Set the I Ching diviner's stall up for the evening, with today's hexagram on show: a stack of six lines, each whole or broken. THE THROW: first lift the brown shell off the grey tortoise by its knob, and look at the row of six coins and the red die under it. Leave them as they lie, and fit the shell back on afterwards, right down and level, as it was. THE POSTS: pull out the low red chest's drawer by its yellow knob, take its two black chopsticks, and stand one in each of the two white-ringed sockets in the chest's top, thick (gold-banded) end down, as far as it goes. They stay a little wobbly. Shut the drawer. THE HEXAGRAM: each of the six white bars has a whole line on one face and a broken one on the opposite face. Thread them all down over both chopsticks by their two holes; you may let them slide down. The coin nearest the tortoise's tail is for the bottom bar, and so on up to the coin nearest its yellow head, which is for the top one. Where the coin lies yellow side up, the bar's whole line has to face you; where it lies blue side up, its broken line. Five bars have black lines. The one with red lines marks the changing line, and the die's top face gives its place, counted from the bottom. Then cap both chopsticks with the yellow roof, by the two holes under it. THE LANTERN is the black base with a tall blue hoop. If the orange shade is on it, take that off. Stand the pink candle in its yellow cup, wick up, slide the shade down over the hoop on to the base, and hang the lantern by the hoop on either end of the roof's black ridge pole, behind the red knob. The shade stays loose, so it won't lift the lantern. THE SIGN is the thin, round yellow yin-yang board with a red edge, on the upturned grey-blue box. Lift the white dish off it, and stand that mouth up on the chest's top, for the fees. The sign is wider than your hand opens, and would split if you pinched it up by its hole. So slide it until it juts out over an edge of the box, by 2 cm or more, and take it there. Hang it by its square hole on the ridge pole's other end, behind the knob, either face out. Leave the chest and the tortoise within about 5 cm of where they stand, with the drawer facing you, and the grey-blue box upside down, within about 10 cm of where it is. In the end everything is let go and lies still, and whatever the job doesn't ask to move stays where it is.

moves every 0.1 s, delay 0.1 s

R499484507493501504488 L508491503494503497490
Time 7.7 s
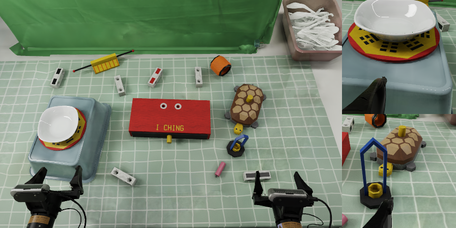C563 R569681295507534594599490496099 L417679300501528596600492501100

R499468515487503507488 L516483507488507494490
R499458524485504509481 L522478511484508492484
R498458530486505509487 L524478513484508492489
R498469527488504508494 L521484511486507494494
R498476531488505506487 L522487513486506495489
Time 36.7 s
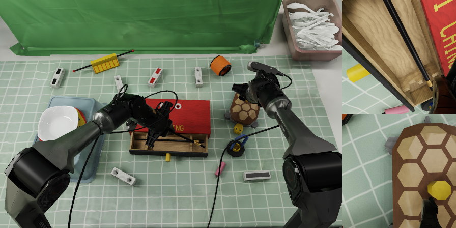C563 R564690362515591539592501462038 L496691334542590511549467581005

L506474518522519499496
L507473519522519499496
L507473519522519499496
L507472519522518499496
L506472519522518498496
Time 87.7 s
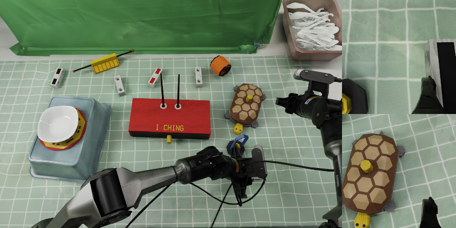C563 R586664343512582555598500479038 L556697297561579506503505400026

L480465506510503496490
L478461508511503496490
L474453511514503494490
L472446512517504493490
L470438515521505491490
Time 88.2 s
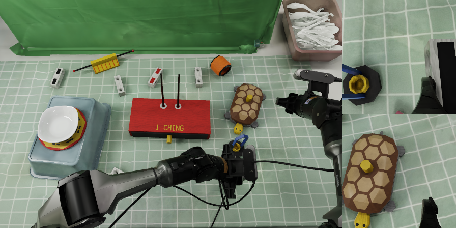C563 R586664343512582555598500479038 L547684297566574512497519402026

L470433517523505490490
L471432519524504489490
L473431520524503488490
L473432522524502487490
L473433524524500487490
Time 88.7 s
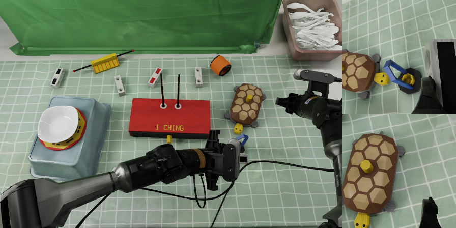C563 R586664343512582555598500479038 L535656303578556528496549413026

L472433527523497486490
L471433528522495485490
L469435532520493484490
L468437535519491483490
L469449537517490484490
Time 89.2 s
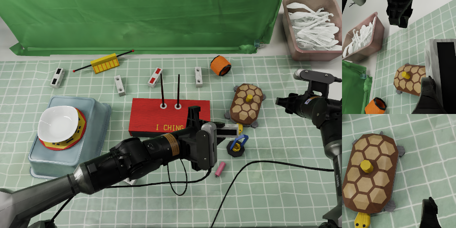C563 R586664343512582555598500479038 L525635313584532544511569428026

L471459536514489485490
L476469532511491487490
L477480534512491490490
L477487538514490493490
L481491533512492495490
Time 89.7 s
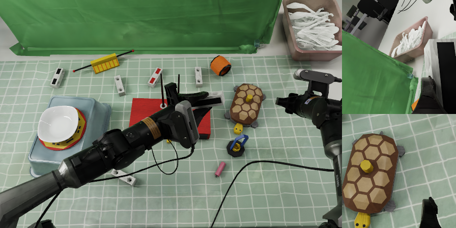C563 R586664343512582555598500479038 L516626327581511558531576443026

L484501534514493500490
L485512536516493504490
L489512529514494505490
L489515527515495508490
L487516528517495511490
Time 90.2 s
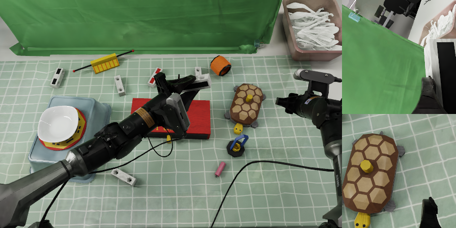C563 R586664343512582555598500479038 L511631340575502566531587462026

L484519531519495513490
L481522533520495516490
L480521532519495515490
L480518528517496514490
L484511521513497510490
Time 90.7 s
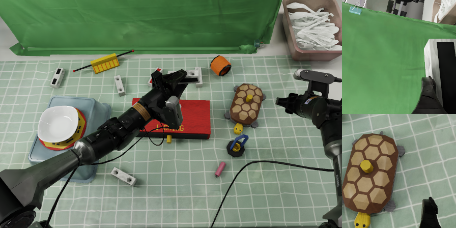C563 R586664343512582555598500479038 L505640351572501570515598484026

L486508517510498508490
L487506515509498506490
L488506514508498506490
L489504512507498505490
L490503511506498504490
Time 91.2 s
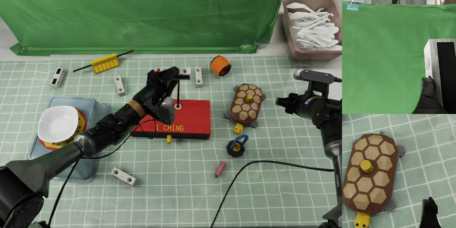C563 R586664343512582555598500479038 L501644356570500571506600495026

L491502510505498503490
L491502509504498503490
L491502509504498503490
L491502509504498503490
L492502508504499503490
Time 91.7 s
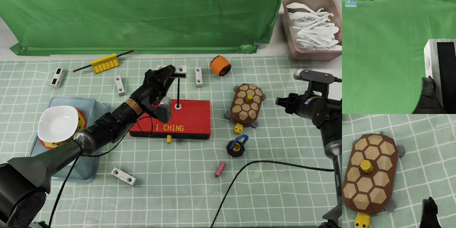C563 R586664343512582555598500479038 L498646358569499573502600500026

L494501506503499502490
L496500505
L497499504
L497499504
L497498504
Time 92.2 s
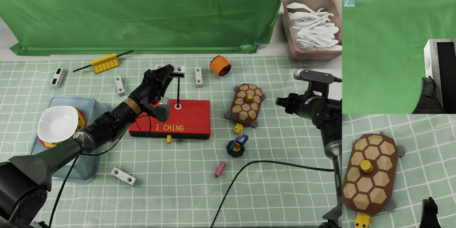C563 R586664343512582555598500479038 L498646359569499573500600501026

L497498504
L497498503
L498498502
L499498501
hold
hold
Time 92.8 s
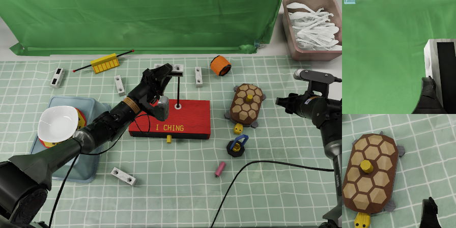C563 R586664343512582555598500479038 L497646360568499573500600502026

hold
L500502500499500500490
L500505500498500500490
L500509500
L500512500497499501490
L500515500
L500517500
L499516500
L499514500
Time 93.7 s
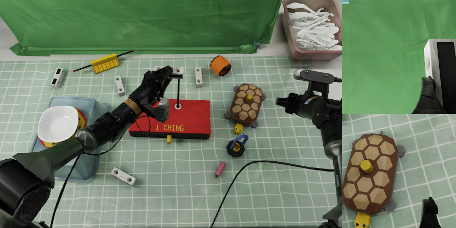C563 R586664343512582555598500479038 L497651360568500573499600500026

L499512500
L499512500
L499512499
L499513499
L499511499
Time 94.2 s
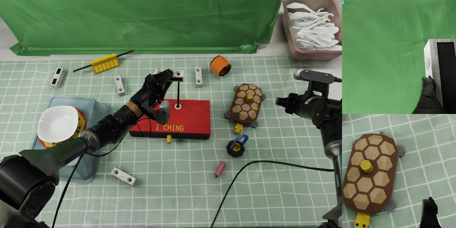C563 R586664343512582555598500479038 L497654360568500573499600500026

L499507500
L499505499
L499504499
L499503499
L499504499
